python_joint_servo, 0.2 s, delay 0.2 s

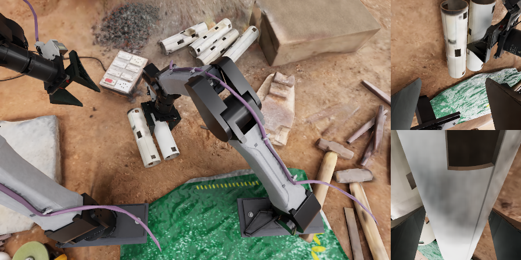R joints 40 152 111 -44 -24 19, 306 120 30, -19 37 -91, 33 -85 -41, 75. L joints 24 120 97 -69 27 3, 357 313 210, 15 -43 -89, 31 -84 45, 78. Camera 52 1 661, 36 -3 -93, -5 -100 1
right.servo_j([0.697, 2.652, 1.936, -0.761, -0.418, 0.337])
right.gripper.move(0.075)
left.servo_j([0.410, 2.091, 1.685, -1.201, 0.466, 0.061])
left.gripper.move(0.078)

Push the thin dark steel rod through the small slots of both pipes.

right.servo_j([0.671, 2.589, 1.948, -0.863, -0.409, 0.307])
left.gripper.move(0.079)
